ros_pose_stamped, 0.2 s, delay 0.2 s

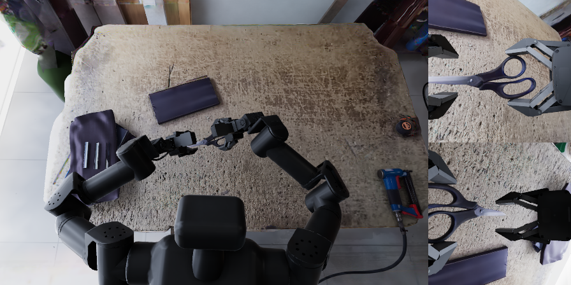R 475 -6 181, 5 57 -82, 91 31 27, 86. L 454 96 162, 42 -55 -72, -91 -28 -32, 53. Camera 20 -13 1244, 37 2 -93, 5 -100 0
right_pose: {position: {x: 0.4748, y: -0.0055, z: 0.1813}, orientation: {x: -0.523, y: -0.798, z: -0.265, w: 0.143}}
right_gripper: {position: 0.0863}
left_pose: {position: {x: 0.4538, y: 0.0955, z: 0.1622}, orientation: {x: 0.713, y: -0.594, z: 0.364, w: 0.082}}
left_gripper: {position: 0.0532}

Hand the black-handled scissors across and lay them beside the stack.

right_pose: {position: {x: 0.4809, y: 0.0097, z: 0.1885}, orientation: {x: -0.515, y: -0.805, z: -0.262, w: 0.136}}
right_gripper: {position: 0.0665}
left_pose: {position: {x: 0.4665, y: 0.0702, z: 0.1469}, orientation: {x: 0.713, y: -0.594, z: 0.364, w: 0.083}}
left_gripper: {position: 0.0541}
